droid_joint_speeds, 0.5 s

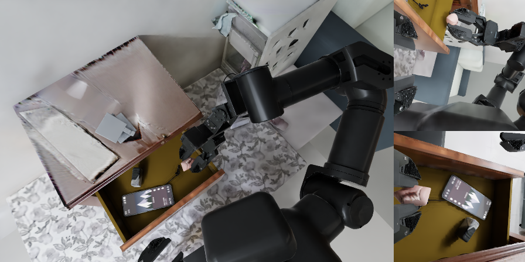R joints 59 -126 -82 -132 -87 49 29, 309 -10 438, -6 59 -80, 99 10 0, 23. L joints -115 160 -119 -157 56 21 -82, 133 165 458, 18 -97 -14, -96 -20 17, 40. Camera 176 53 1167, 27 -19 -94, -59 -81 0

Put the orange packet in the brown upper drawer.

[0.32, -0.01, 0.26, -0.06, 0.34, -0.23, -0.23, 1.00, 0.00, 0.00, 0.00, 0.00, 0.00, 0.00, 0.00, 0.51]
